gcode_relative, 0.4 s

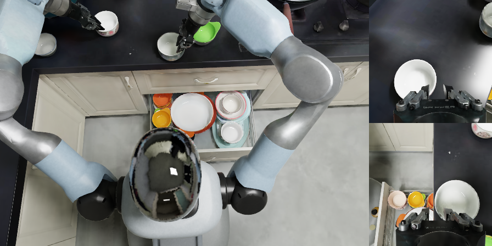R 524 -29 864, 4 37 -93, 100 0 4, 28. L 643 269 855, 29 -37 -88, -86 -50 -7, 29. Camera -28 -30 1645, 31 -2 -95, -4 -100 0

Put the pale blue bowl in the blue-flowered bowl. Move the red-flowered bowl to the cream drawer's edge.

T1 G91 G1 X0.0 Y8.0 Z-16.0 A0.0 B0.0 C0.0 S29.5
T2 G91 G1 X5.3 Y-7.6 Z-16.4 A0.0 B0.0 C0.0 S29.7
